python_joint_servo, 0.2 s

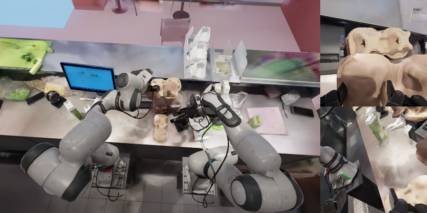R joints 17 -44 -18 -171 50 114 -82, 250 -99 301, -10 84 -54, 82 -23 -52, 72. L joints -9 -36 -25 -154 -35 150 -11, 405 37 363, 43 -33 -84, -4 -94 35, 66. Camera -180 -33 1250, 47 2 -88, 6 -100 2
right.servo_j([0.302, -0.764, -0.313, -2.978, 0.877, 1.984, -1.435])
right.gripper.move(0.072)
left.servo_j([-0.151, -0.631, -0.441, -2.686, -0.605, 2.614, -0.188])
left.gripper.move(0.066)

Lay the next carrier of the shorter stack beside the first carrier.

right.servo_j([0.427, -0.664, -0.393, -2.951, 1.127, 1.974, -1.552])
left.servo_j([-0.451, -0.767, 0.072, -2.858, -0.918, 2.619, 0.465])
